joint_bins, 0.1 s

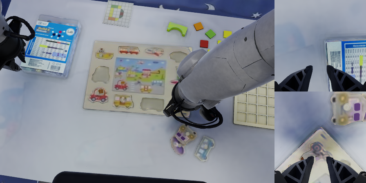R joints 36 -87 -73 -118 -39 -10 10, 327 -106 46, 12 4 -99, -70 72 -5, 24. L joints -46 -60 92 -99 129 3 37, 379 333 104, 0 0 -100, 98 -18 0, 24. Camera 81 -4 794, 33 2 -94, 7 -100 0

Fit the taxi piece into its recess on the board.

130 129 126 122 116 125 121 73 128 128 128 128 128 128 128 73
